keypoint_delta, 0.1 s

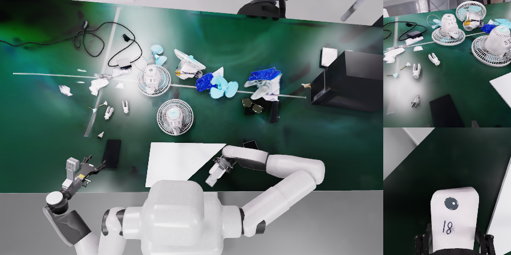R 182 1263 184, 0 100 -1, -76 0 65, 68. L -452 1137 192, 30 58 76, 93 1 -37, 70. Camera 1299, 1 95 31, 100 -1 0

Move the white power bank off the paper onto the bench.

R504502497489500507510500492
